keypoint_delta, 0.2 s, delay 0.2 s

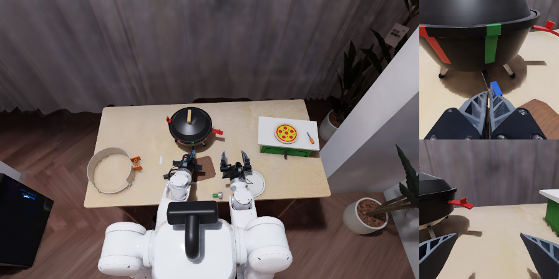R 109 1155 580, -11 12 99, 99 8 10, 85. L -101 1179 586, 16 47 87, 98 0 -18, 0. Camera 1224, -1 87 50, 100 1 0

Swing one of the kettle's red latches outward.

L492489481501500501501500501
